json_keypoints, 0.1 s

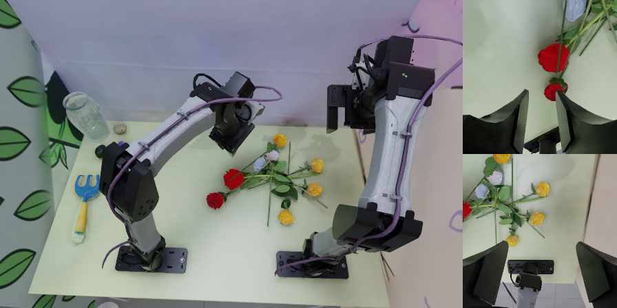R 271 -276 301, 46 0 -89, 0 -100 -1, 87. L 286 18 168, 24 -22 -95, -66 -76 1, 34. Camera -157 0 870, 52 1 -86, 3 -100 0
{"right": {"points": [215.6, -276.7, 407.4, 271.3, -222.9, 301.3, 270.7, -329.8, 300.7]}, "left": {"points": [256.7, 44.1, 281.5, 267.9, -2.5, 168.3, 303.3, 38.3, 167.8]}}

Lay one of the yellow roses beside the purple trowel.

{"left": {"points": [268.6, -7.9, 228.4, 280.5, -52.5, 115.0, 313.9, -17.7, 115.1]}}
